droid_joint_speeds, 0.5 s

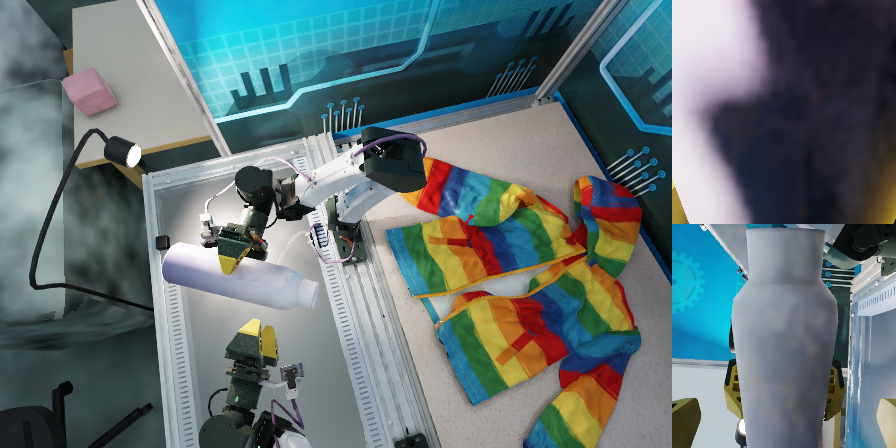R joints 142 111 63 47 81 85, -238 80 211, 47 88 -1, 6 -4 -100, 92. L joints 171 63 20 42 -73 91, -269 200 209, -49 -87 -1, 4 -1 -100, 84. Camera -119 -15 922, 10 35 -93, 96 -27 0

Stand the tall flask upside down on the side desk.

[0.00, -0.02, 0.00, -0.07, -0.01, 0.06, 0.00, -0.01, 0.01, 0.00, 0.02, -0.01, 0.01, 0.55]
